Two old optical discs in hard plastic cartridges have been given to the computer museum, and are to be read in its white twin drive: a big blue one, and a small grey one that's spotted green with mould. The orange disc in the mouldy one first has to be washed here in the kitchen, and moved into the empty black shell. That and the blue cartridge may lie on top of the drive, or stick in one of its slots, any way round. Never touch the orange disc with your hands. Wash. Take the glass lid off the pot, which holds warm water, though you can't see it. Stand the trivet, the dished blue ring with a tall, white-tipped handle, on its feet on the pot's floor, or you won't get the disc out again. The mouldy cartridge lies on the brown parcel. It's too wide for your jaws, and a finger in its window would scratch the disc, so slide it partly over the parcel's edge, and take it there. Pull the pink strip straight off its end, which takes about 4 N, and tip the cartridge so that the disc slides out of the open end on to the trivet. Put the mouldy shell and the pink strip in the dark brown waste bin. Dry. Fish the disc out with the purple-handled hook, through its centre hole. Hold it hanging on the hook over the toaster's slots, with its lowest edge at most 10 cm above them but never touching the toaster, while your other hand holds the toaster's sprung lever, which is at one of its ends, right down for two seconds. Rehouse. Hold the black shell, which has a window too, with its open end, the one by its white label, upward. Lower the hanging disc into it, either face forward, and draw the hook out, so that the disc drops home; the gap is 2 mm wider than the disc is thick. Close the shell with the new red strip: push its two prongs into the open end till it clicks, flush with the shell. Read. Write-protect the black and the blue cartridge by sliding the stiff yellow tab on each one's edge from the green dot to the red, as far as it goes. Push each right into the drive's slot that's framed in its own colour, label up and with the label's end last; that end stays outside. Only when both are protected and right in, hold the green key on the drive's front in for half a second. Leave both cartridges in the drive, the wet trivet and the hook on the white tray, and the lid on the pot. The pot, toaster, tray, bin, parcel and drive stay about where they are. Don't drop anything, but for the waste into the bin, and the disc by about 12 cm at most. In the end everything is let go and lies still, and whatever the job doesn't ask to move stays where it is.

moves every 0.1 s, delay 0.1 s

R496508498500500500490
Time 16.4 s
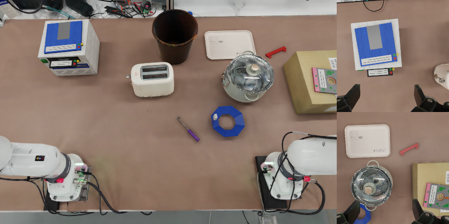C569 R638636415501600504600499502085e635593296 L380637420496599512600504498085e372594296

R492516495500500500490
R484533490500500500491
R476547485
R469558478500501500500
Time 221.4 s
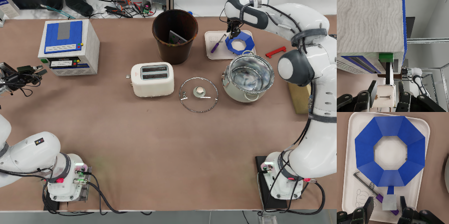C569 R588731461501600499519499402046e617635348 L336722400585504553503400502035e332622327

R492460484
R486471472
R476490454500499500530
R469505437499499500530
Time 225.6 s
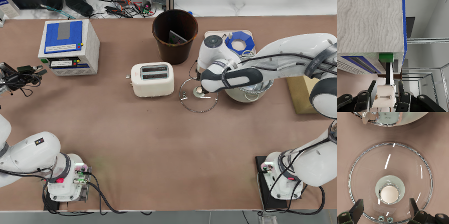C569 R542740381500600500527500404075e608603313 L336722400585504553504400502035e332622327

hold
R501509499
R501519498
R501527498
R499533500
R497534502
R496532504
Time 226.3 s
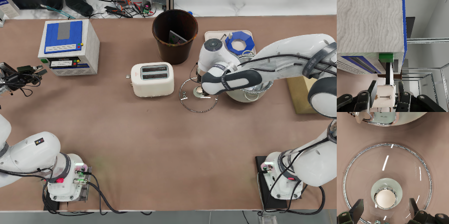C569 R543744379501600499528499404075e608604314 L336722400585504553504400502035e332622327

R496524505
R496516506
R496510507
R496507507
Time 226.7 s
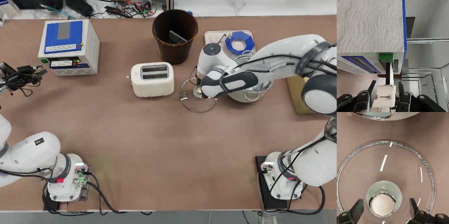C569 R543749379501600499528498404075e606606316 L336722400585504553504400502035e332622327

R496507507
R496507507
R496507506501501501460
R496506505501500500460
R496505503500500500460
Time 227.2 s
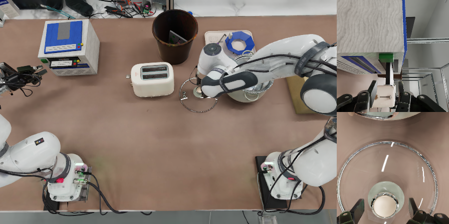C569 R543750380500600500528500404066e606607317 L336722400585504553504400502035e332622327

R497502501500500500460
R498501499500500500460
R498501499500500500460
R498501499500500500460
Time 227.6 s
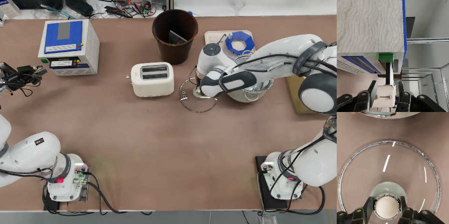C569 R542751381500600500528500404046e605607317 L336722400585504553504400502035e332622327

R498501499
R498501499
R498501499
R498501499
R498501499
R498501499
R498501499
R498501499
R498501499
R498501499
R498501499
R498501499
R498490499
R498479499
R499460499
R500441499
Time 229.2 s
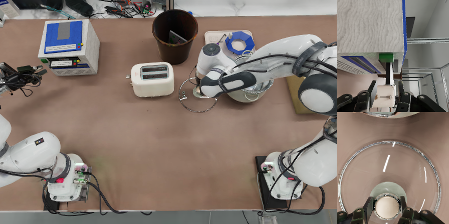C569 R542750381500600500528500404046e605607317 L336722400585504553504400502035e332622327

R502424497
R503412494
R505411491
R507416490
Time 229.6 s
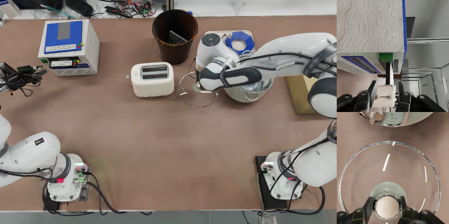C569 R541736383502600501527501404046e608603312 L336722400585504553504400502035e332622327

R517427492
R526436494497499502490
R544442499497498502490
R559443503497498502490
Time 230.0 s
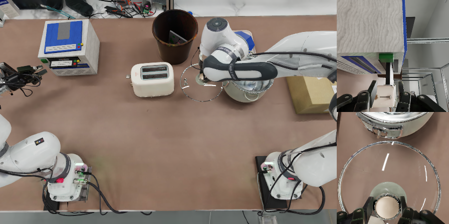C569 R543717383502600502526501403046e615597303 L336722400585504553504400502035e332622327

R575452505498498502490
R586460503498498503490
R592474499498498503490
R593484495498497503490
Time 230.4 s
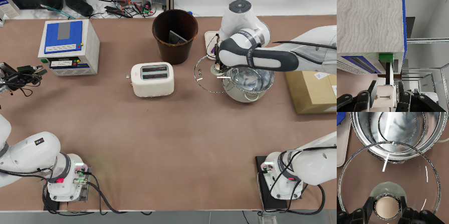C569 R563707390503600501526500403046e622594298 L336722400585504553504400502035e332622327

R590490494498497503490
R586492495499497504490
R577492497500497504490
R570491500501497505490
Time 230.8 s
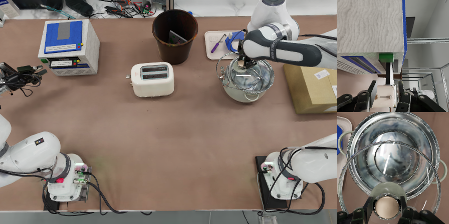C569 R588707393504600499526498403046e628592293 L336722400585504553504400502035e332622327

R551499498502497504490
R536506496502497504490
R517510492502497504490
R506511490501497503490
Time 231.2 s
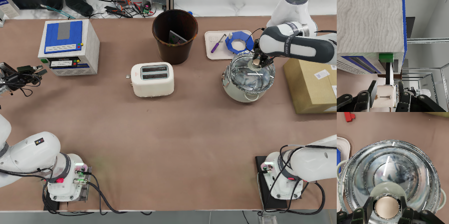C569 R608710396503600499525498403046e632592292 L336722400585504553504400502035e332622327

R500505491501497503490
R499500493501497503490
R499495495501497503490
R499492495501497503490
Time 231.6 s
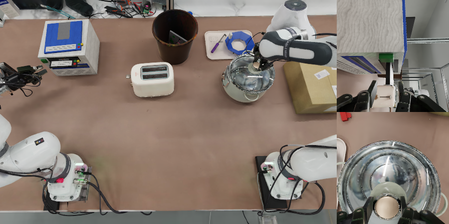C569 R609714395503600499525498403046e632592293 L336722400585504553504400502035e332622327

R499492495501497503490
R499492495501497503490
R499492495501498503490
R499492494501499503490
